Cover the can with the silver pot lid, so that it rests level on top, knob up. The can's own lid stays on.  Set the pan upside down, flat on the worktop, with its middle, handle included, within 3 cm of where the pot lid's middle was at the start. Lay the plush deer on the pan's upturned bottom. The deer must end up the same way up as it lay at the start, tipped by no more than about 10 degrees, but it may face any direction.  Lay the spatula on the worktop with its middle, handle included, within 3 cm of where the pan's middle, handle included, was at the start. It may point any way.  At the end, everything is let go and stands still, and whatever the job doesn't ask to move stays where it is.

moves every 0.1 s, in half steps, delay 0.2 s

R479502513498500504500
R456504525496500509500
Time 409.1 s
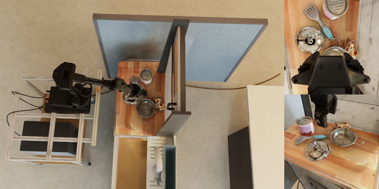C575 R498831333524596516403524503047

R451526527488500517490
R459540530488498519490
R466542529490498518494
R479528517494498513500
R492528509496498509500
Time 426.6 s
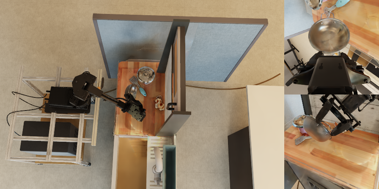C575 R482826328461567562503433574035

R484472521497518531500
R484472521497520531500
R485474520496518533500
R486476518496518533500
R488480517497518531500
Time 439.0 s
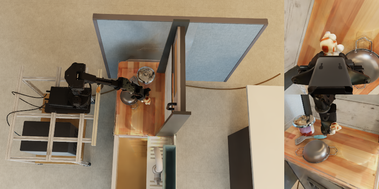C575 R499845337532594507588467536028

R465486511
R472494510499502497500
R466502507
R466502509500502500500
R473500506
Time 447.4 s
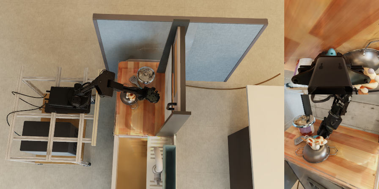C575 R501856344469585541580500560020

R507484488500500500504
R516470474
R515462456500510500500
R510460437500522500500
R510468428500534500500
R512474427500542500500
R514482434501544498500
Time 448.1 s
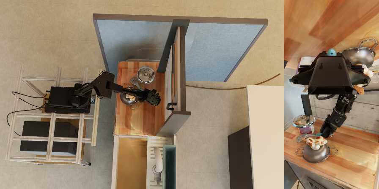C575 R503852337472585544585501553020

R516488437503544499500
R513496436501544498500
R509504434501546498500
R502510440500544500500
R496512448500538500500
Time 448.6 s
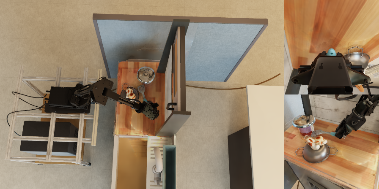C575 R506851325489586551598500522020

R492510459502530501500
R492508464502524501500
R494506469502518501500
R494506473502514501500
R493506475500514500500
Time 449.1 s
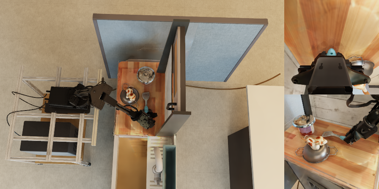C575 R505855317499586551600499502020

R494504478500514500500
R494502478503510499500
R493504475502506501500
R493504475500506500500
R496500479500506500500
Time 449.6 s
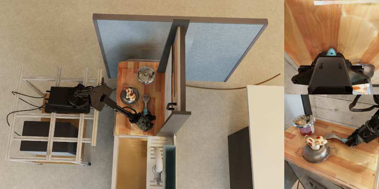C575 R504856316502586552600500497020

R497500481502506501500
R497500481500506500500
R497500481
R495500481502506501514
R497502486502506501513
R497502492500502500508
hold
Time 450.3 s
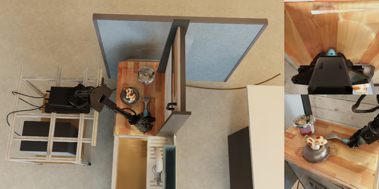C575 R504856313504585552600499493031

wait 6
R500482491
R498462484
R494438478
R495416476
R491402481
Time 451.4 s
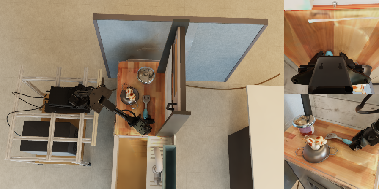C575 R502853311501585553600501495031

R484400486
R484410493
R481422498
R488454501
R497478503
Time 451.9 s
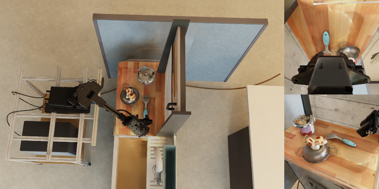C575 R498833308502585553600500495031

R499488502
R499490502
R498490504
R499490502
R499492502
R499494502
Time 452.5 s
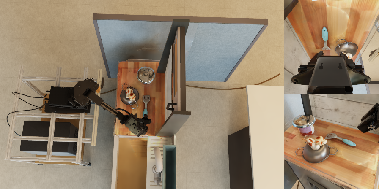C575 R498831308503585552600500494031

hold
hold
hold
hold
hold
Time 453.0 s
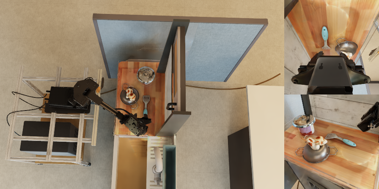C575 R498830308503585552600500494031

hold
hold
hold
hold
hold
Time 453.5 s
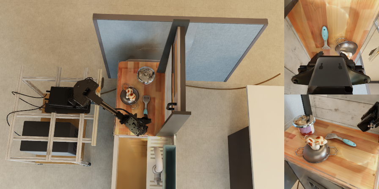C575 R498830308503585552600500494031

hold
hold
hold
hold
hold
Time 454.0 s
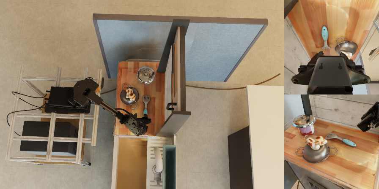C575 R498830308503585552600500494031

done
